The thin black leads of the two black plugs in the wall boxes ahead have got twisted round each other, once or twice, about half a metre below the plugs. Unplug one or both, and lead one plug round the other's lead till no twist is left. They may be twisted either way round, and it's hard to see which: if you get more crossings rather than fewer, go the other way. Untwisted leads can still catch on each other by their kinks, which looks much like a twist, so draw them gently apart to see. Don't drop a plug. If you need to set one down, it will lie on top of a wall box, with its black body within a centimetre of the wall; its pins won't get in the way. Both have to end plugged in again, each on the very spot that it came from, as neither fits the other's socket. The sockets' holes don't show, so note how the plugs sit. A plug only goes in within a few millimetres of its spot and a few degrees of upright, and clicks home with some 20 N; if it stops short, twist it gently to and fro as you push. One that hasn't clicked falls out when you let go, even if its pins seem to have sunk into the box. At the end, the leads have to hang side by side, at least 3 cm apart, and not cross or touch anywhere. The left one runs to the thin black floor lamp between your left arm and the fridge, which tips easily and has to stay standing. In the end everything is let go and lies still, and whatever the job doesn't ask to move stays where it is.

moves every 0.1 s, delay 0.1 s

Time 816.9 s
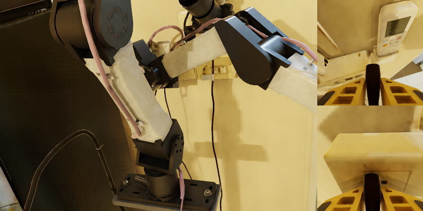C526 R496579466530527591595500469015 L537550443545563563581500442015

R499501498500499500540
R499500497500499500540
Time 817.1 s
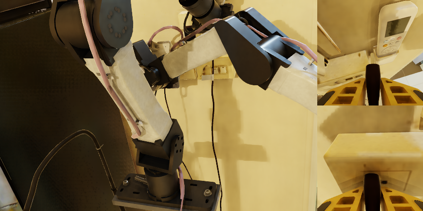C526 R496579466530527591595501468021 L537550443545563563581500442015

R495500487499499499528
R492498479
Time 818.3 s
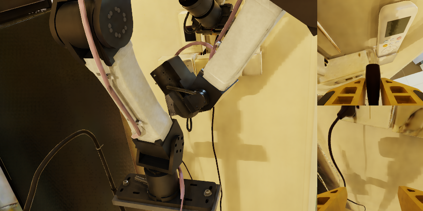C526 R507587431502538593600493501054 L537550443545563563581500442015

R521499451496471505500 L494508499503497498490
R525499452495472504500 L488516497505494497490
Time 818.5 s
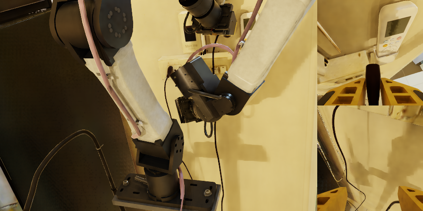C526 R512589421489541590599494515054 L537550443545563563581500442015

R534494461496478504500 L476528494509489494490
R541490466496484503500 L470528496515484491490
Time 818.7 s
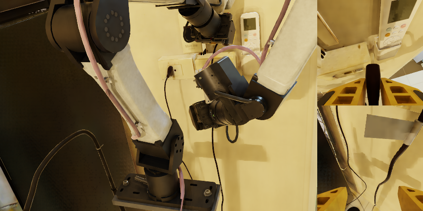C526 R519590413479544587597495526054 L535557440543564563582501443015

R546485473496491503500 L466528500519483488490
R550485476496496501500 L466525506522482487490
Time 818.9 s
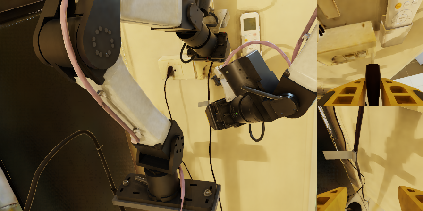C526 R530586408473544586595498530054 L528569436539561569586502450015

R555490477494499499500 L472518512522486487490
R558498475491500497500 L479510515522490487490
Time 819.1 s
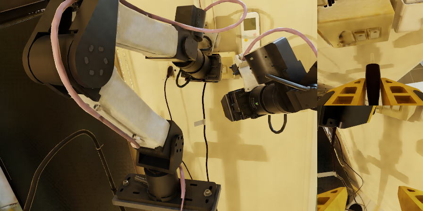C526 R539580406474542587596501528054 L521579434535556575590502457015

R553505475489500495500 L490496526521493488490
R546510475488499495500 L499488533520496489490
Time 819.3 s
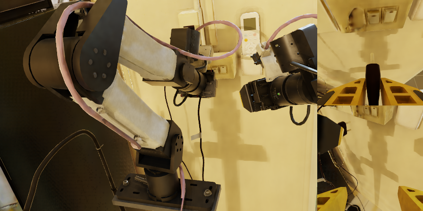C526 R547577405477542588597501524054 L518583435533552579592502460015

R530516478488497495500 L507479535517498491490
R519520481488496495500 L510474532515500492490
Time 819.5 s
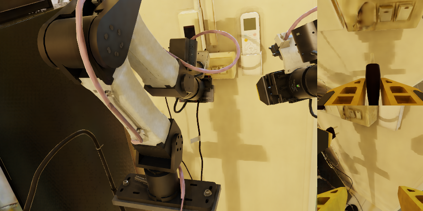C526 R555575403481543588598501521054 L517586439531549581593501463015

R505521484489494496500 L511472528513501493490
R499519488491494497500 L511473528511501494490
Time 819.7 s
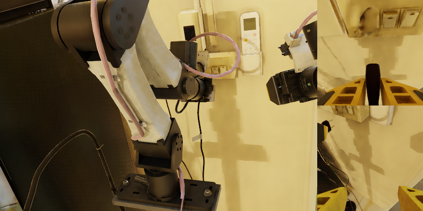C526 R559577401482547586598500520054 L518586443532545583593501464015

R497514490494495499500 L509473523510500495490
R497510493496496499500 L507475517509500496490
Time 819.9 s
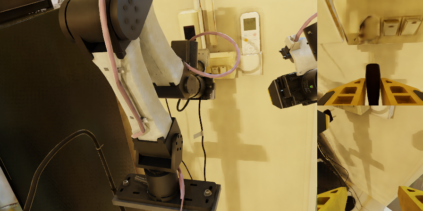C526 R559578400481549585598499522054 L519585445533544584593500464015

R497509494496496500500 L505478512508500496490
R497508494497496500500 L504482510506500497490
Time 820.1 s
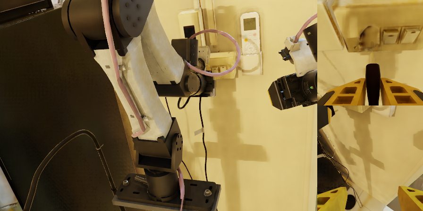C526 R559578400481550585597499522054 L520584446533542585593500464015

R498507495497497500500 L504483509506500497490
R499505496 L503484509506500497490
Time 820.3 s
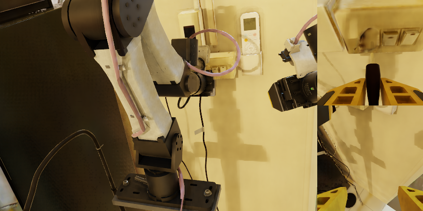C526 R559580399480551583597500524054 L520583446533541585593500464015

R499501499 L503485508505500498490
L502490506503500498490
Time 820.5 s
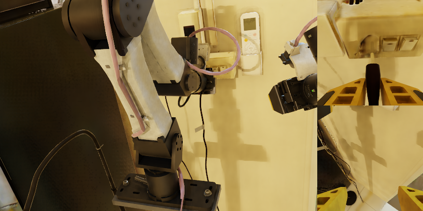C526 R559580398479552583597500525054 L520581447534539586593500464015

L501495503
hold
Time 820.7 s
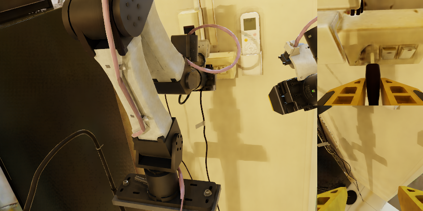C526 R558580398479552582597500525054 L521579448534536587593500464015

L499502499
L499502499
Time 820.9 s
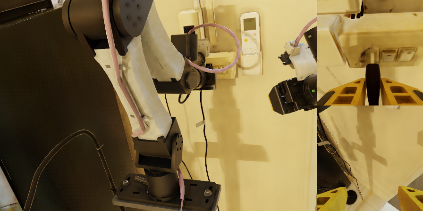C526 R558580398479552582597500525054 L521579449534536587593500464015

L499502499
L500502499
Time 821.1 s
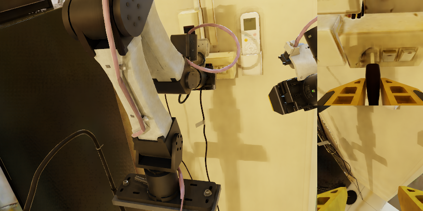C526 R558580398479552582597500525054 L521579449534536587593500464015

L500502499
L500502499
L500502499
L500502499
L500502499
L500502499
L500502499
L500502499
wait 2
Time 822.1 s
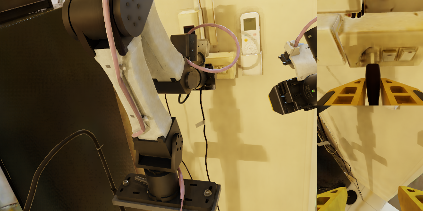C526 R558580398479552582597500525054 L521579449534536587593499464015

hold
hold
